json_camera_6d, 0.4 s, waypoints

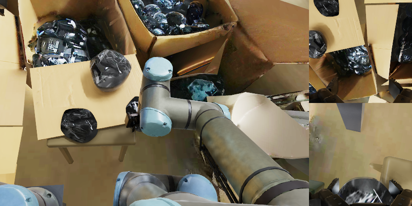R -36 89 826, -16 57 81, -94 16 -30, 87. L -359 -194 453, -19 -2 98, -98 -3 -19, 87. Camera 1000, 20 -45 -87
{"right": {"position": [-0.036, 0.089, 0.826], "rotation": [0.300, 0.807, -0.509, -0.941, 0.163, -0.296], "gripper": 0.087}, "left": {"position": [-0.359, -0.194, 0.453], "rotation": [-0.038, 0.999, 0.017, -0.980, -0.034, -0.194], "gripper": 0.087}}

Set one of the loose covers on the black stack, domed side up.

{"right": {"position": [-0.037, 0.087, 0.826], "rotation": [0.298, 0.812, -0.502, -0.942, 0.164, -0.294], "gripper": 0.081}, "left": {"position": [-0.359, -0.194, 0.453], "rotation": [-0.038, 0.999, 0.017, -0.980, -0.034, -0.194], "gripper": 0.087}}
